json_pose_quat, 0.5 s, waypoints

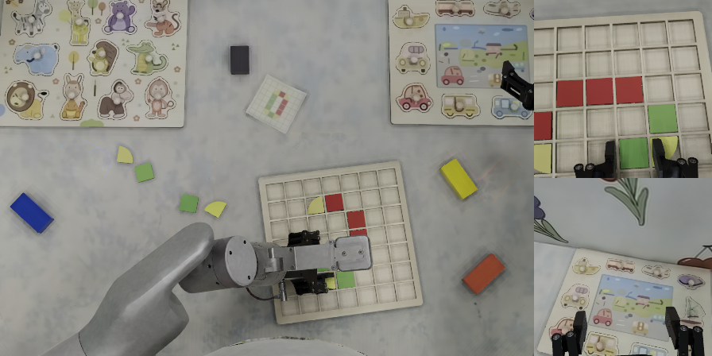R 463 -322 202, 80 23 -55, 27 -96 -1, 71. L 212 -61 22, 9 -57 -82, -99 -16 0, 33. Camera 146 19 1019, 19 1 -98, 4 -100 0
{"right": {"position": [0.463, -0.322, 0.202], "rotation": [0.069, -0.871, -0.121, -0.471], "gripper": 0.071}, "left": {"position": [0.212, -0.061, 0.022], "rotation": [0.195, 0.728, -0.617, 0.228], "gripper": 0.033}}

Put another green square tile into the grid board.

{"left": {"position": [0.231, -0.022, 0.055], "rotation": [0.182, 0.761, -0.575, 0.238]}}
